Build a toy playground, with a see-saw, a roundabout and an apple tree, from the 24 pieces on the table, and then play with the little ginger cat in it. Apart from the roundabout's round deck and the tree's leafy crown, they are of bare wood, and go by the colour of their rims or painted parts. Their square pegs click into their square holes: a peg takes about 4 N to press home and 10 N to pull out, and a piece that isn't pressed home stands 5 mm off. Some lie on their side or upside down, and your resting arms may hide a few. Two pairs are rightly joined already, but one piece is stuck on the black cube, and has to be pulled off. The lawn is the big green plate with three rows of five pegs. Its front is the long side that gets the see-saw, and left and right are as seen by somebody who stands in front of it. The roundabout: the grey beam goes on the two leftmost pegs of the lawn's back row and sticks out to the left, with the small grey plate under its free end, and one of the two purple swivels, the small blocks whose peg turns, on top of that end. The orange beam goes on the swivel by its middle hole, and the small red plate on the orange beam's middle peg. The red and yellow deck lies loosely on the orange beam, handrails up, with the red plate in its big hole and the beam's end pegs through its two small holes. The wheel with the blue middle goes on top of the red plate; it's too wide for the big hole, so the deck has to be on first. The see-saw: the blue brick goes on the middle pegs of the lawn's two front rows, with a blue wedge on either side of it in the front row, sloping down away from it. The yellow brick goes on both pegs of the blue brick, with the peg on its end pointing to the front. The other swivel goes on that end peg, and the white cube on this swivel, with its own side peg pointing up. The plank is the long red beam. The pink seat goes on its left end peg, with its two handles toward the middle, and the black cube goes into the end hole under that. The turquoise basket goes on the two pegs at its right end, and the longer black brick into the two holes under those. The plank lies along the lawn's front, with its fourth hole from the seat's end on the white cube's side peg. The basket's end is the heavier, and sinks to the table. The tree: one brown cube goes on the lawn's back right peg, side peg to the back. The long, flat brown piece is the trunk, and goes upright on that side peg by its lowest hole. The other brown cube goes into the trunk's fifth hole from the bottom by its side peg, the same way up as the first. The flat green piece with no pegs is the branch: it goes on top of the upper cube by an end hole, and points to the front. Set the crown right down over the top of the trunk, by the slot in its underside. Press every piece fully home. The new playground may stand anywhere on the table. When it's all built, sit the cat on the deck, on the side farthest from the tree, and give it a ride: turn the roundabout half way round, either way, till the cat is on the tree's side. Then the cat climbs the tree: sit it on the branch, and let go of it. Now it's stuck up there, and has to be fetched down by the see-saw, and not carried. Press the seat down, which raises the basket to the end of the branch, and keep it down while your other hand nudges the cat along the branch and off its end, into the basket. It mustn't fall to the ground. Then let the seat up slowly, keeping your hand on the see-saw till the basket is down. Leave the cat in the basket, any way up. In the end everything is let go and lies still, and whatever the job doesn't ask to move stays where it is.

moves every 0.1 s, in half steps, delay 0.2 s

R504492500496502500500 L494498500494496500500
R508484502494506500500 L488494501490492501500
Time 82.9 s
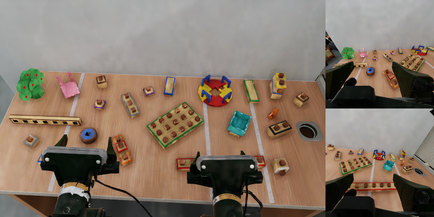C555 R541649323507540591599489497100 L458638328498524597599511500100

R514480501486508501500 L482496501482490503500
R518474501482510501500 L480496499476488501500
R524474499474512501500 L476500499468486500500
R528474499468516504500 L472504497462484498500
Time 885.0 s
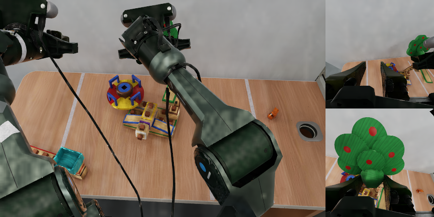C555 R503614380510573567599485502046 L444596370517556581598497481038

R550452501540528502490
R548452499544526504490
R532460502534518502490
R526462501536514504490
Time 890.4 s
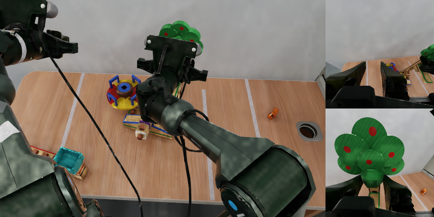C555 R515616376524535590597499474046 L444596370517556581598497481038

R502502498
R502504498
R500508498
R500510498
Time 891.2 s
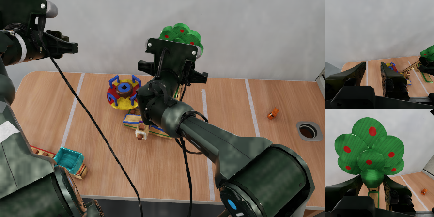C555 R515618376525535591597500474046 L444596370517556581598497481038

R500514498
R500510498
R500512498
R500512500
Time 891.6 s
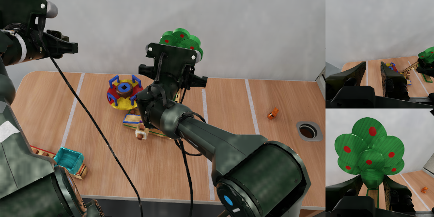C555 R515621376525535590596499473046 L444596370517556581598497481038

R500510500
R500506498
R498504498
R498504498
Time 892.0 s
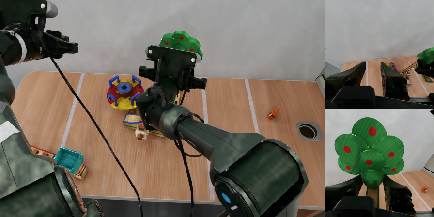C555 R515622376525535590596500473046 L444596370517556581598497481038

R500504498
R500504498
R500504498
R500504498
hold
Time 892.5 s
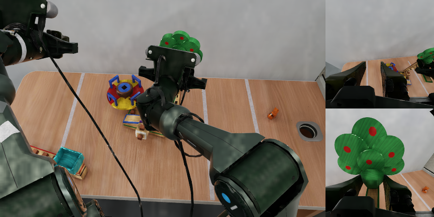C555 R515622376525534590596499473046 L444596370517556581598497481038

R500504500
hold
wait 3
R500504500500500502523 L490514499494496496516
R500502500500500502523 L482528497488490493516
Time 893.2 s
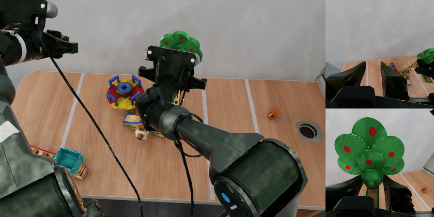C555 R515622376526534590596499473046 L444596370517556581598497481038

R500502498500500500519 L470548494479482487508
R498496500 L462564492473476481500
R495486480 L455578488467472480500
R490478460 L453584484465470478500
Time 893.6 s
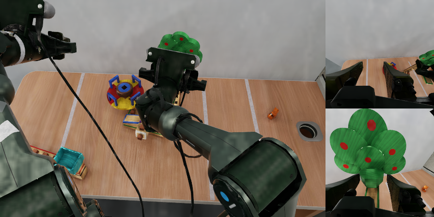C555 R515623376526535590596499473067 L441599369514560579599492489053

R489472446 L453586478465468478500
R493472444 L453584476465468478500
R500480462 L454582472467466480500
R505488480 L456580470467466480500
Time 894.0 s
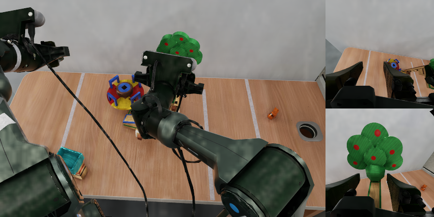C555 R512620370524534591597499475067 L434610366509571570598480508053

R507494490 L456578466467464480500
R508494494 L456576464467464482500
R508494494 L458576460467464482500
R506494496 L460574458467464484500
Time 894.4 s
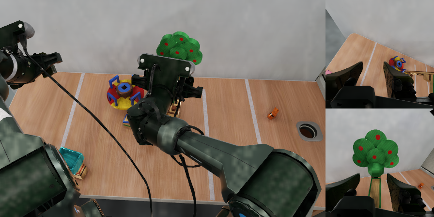C555 R512620367525534591597499474067 L427620362504580560592473530053

R504496498 L462574456467464484500
L464572454467462484500
L463570450469462486500
L465568448469462486500
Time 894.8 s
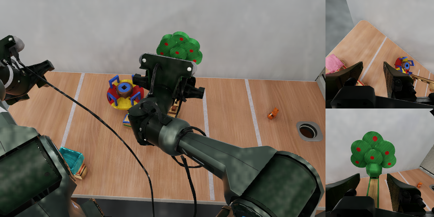C555 R513619367526534590596499473067 L421629356500588548582472551053

L465568448469462488500
L467568446467462488500
L469566444467460490500
L469564442467460490500
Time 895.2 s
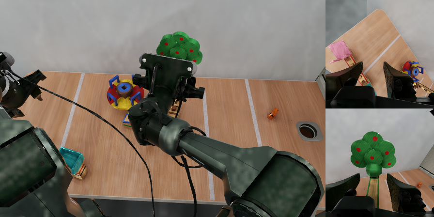C555 R513619367526534590596499473067 L415637350497594535567476570053

L471564439467460490500
L473562441467464490500
L484550453476474491500
L488544459478480493500
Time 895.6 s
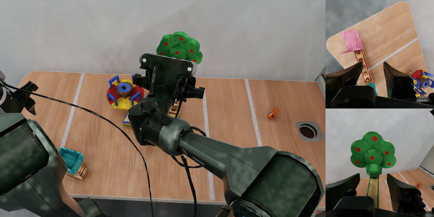C555 R513619367526534590596499473067 L411645342496598520549485586053

L490540462480482495500
L490540464480482495500
L492536464482486495500
L497528472486490495500
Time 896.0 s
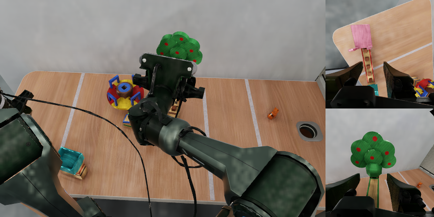C555 R513619367526534590596499473067 L409650338496599511539491592053

L499526476486494495500
L499526478486494495500
L499528478486494495500
L499528478486494495500
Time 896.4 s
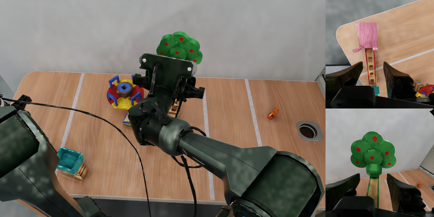C555 R513619367526534590596499473067 L408652336497600507535494593053

L499528478488494495500
L499524480490496495500
L501518482490496497500
L501516484492498496500
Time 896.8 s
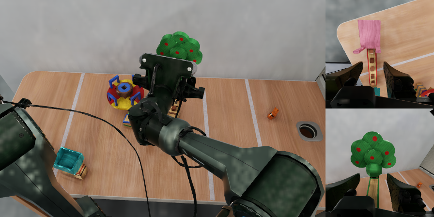C555 R513619367526534590596499473067 L407655335498600504532497595053

L503514486492500498500
L503514486492500498500
L503512486492500498500
L503510490494500498500
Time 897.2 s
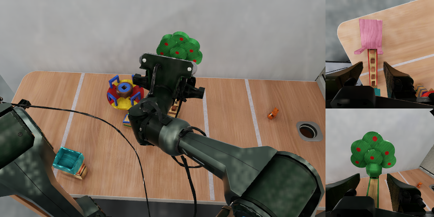C555 R513619367526534590596499473067 L407655334499600503532498595053

L502506494
L502504496
hold
hold
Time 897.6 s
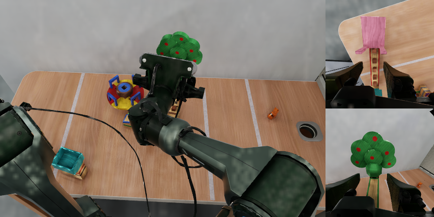C555 R513619367526534590596499473067 L407657333499600500532500595053

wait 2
L500516504
L502528506
L500530508
L499528510
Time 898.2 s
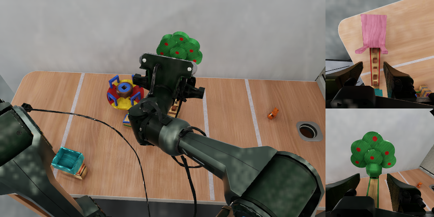C555 R513619367526534590596499473067 L408658332501600499531501595053

L497524512
L497522510504502502500
L497520510
L497516510504502504500
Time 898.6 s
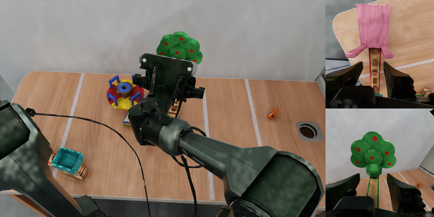C555 R513619367526534590596499473067 L408663332501600498531501595053

L497514510504502504500
L497516510504502502500
L496514508
L496510508
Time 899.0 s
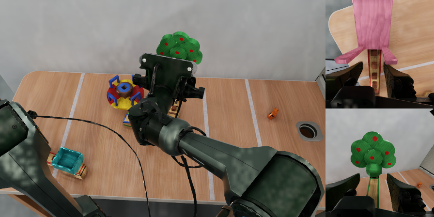C555 R513619367526534590596499473067 L408665332501600498531501595053

L496504508
L496502508504502504460
L496500508504502504460
L496500508504502502461
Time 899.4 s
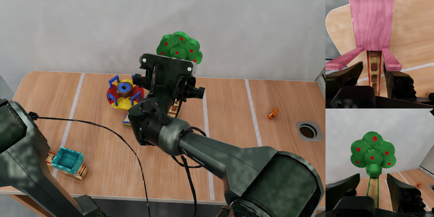C555 R513619367526534590596499473067 L408667332501600498531501595040

L496500508504502502470
L496500508504502502470
L496500506504502502470
L496500506
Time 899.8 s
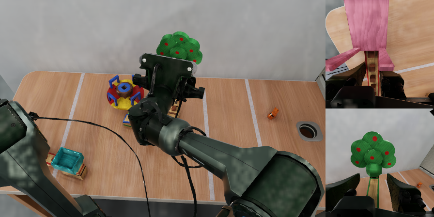C555 R513619367526534590596499473067 L408667332501600499531501595031

L496500504
L496500504
L496500504
L496500504
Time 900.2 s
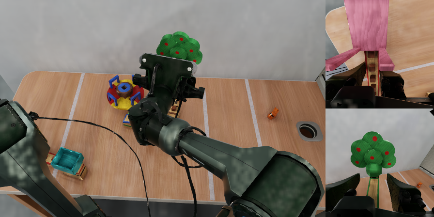C555 R513619367526534590596499473067 L408667332501600499532500595031

L496500502
hold
hold
hold
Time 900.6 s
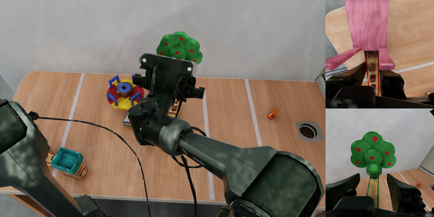C555 R513619367526534590596499473067 L408667333501600500532500595031

R514490495496502502500 L500480502
R528480491494504502500 L500458500
R533478484494502502500 L504448502502498504490
R535482482494502502500 L512440499502498504490
R539486472490502505500 L534434496506498506490
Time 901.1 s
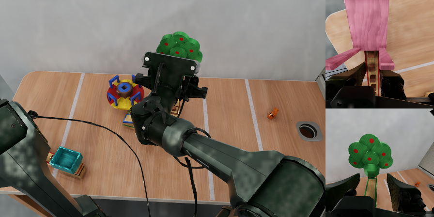C555 R516617365527536589596499472067 L407664334498600503533498594031

R546490462488502505500 L552428495510498507490
R551496449484500505500 L570432494512496507490
R555504439482498505500 L580440490512496505490
R549508441482496505500 L573452488510494503490
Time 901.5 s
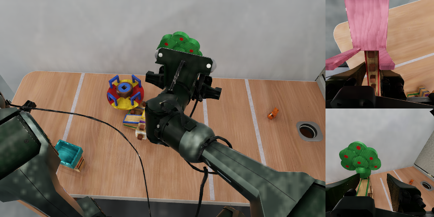C555 R523613360527540587595501470067 L411654336490599511534493594031

R543516438480494505500 L579460488510494499490
R538522432480490507500 L586462490512494497490
R535524434480490507500 L584466490512496497490
R525524439482488505500 L588472491512496495490
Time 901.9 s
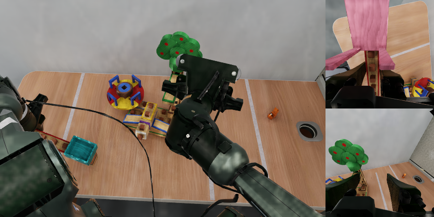C555 R531613349524549584596503471067 L422647336486597520534486593031

R517524443482484505500 L592476493512494491490
R511524445484484505500 L592478493509494489490
R504520454486482503500 L592480495507494488490
R494516462490480503500 L594484497503496484490
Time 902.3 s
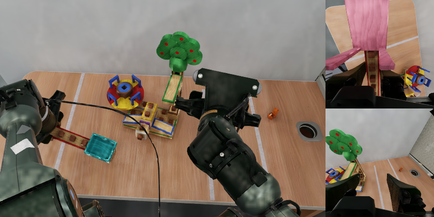C555 R536615339516558580597504477067 L435644337487595529534477591031

R494512466492482502500 L592488493501496484490
R489508475494482502500 L592492495495494482490
R483502481496480502500 L592492497489494481490
R481496487498480502500 L582492498487494483490
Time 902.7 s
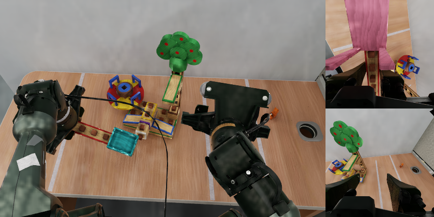C555 R536617332508562578599506486067 L450642340494594534533470590031

R478488497500480502500 L580496504481494485490
R474478505502480500500 L583500508477494485490
R476474509504484500500 L564500505477494489490
R477464523506484500500 L564506505474496493490
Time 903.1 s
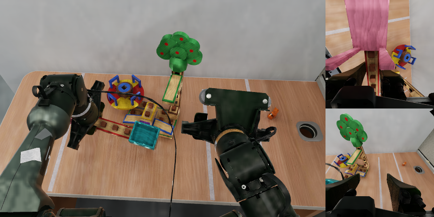C555 R534617329500565576600505495067 L463642343501596529530472591031

R476458535508484500500 L568512506470496496490
R478464533508486500500 L552510501474496497490
R478462547508486498500 L544514500474496499490
R483460557508490496500 L538516496474496501490
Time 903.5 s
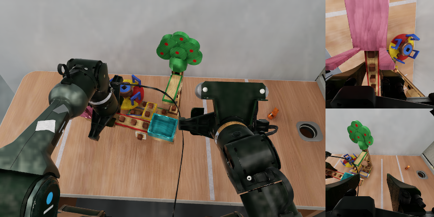C555 R531612332494563577600505503067 L474644347504598519529480594031

R485460563510490495500 L538516496476496501490
R487466559510492497500 L530516490478496503490
R491474553510494499500 L521512487480496503490
R492480546508496500500 L515510483480496503490
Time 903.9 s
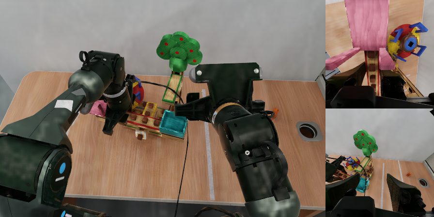C555 R529608339493562578600501508067 L480648350504599512529488595031

R494482542508498500500 L511508483482498503490
R496482536508498500500 L509504483484498503490
R497484528508498502500 L507500482486498503490
R497490524508498502500 L503494482488496503490
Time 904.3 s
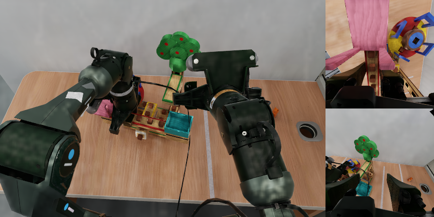C555 R528606344492560579599501510067 L482651350503600507529493595031

R497496524506498502500 L501492480490496503490
R497502526506498502500 L499492480490496503490
R497506528 L499492480490496503490
R497506522 L499492480490498503490
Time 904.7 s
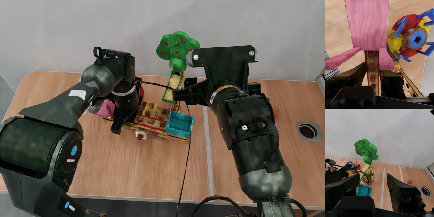C555 R529605347491559581599500511067 L482651350503600506529493595031

R499506516 L499492484492498502490
R499504512 L499494488494498502490
R499504510 L500496494
R499504510
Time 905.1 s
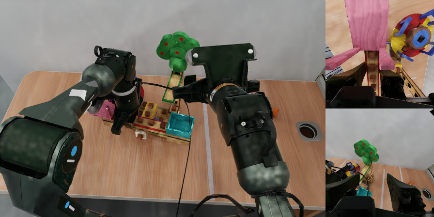C555 R528606348490558581599500512067 L482650348502600502528497596031

R499504510
R501502510
R500502506
hold
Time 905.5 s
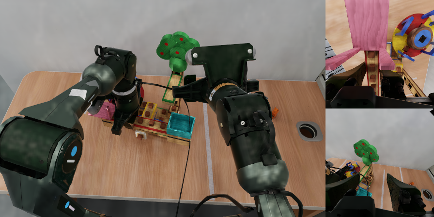C555 R528606349490557581599501512067 L482650348502600501527498596031

hold
hold
hold
L498506500500502498490
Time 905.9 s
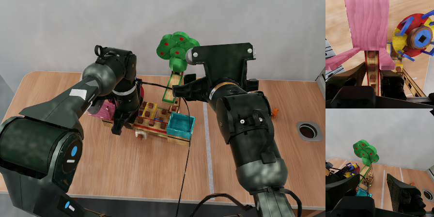C555 R528606349490557581599501512067 L482650348502600501527498596031

L498512502
L496514502
L498514502
L498512502
L498510502
L498508502
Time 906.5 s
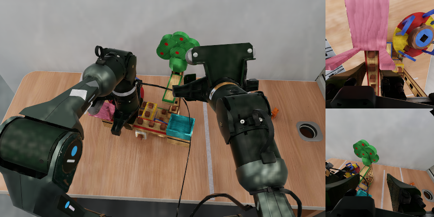C555 R528606349490557581599501512067 L482651348502600501529499596031

L498508502
L498508502
L498506500
L500504500
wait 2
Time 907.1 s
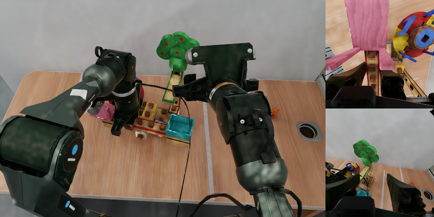C555 R528606349490557581599501512067 L482651348502600501529498596031

hold
L498502500502500498490
L498506502500500496490
L498504502
hold
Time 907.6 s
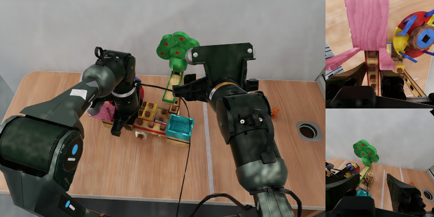C555 R528606349490557581599501512067 L482652348503600501528498596031

L502504500
L502506500
L502508500
L502510500
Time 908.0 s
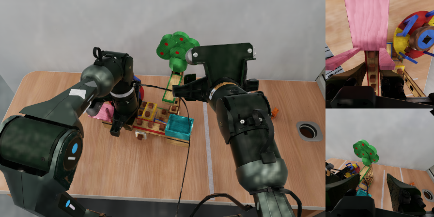C555 R528606349490557581599501512067 L482652348504600501528498596031

L502514500
L500518500
L500518500
L498516500
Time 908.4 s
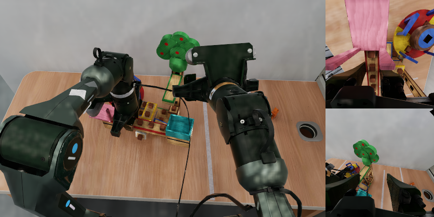C555 R528606349490557581599501512067 L483653348505600501529498596031

L496514502
L494512502
L494512502
L494512502
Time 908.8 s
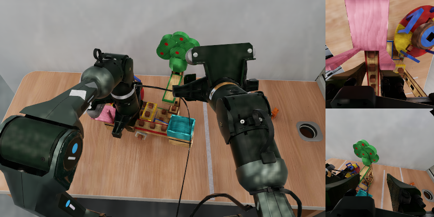C555 R528606349490557581599501512067 L483653348507600501528497596031

L492512502
L492510502
L492510502
L490510503
L490510503
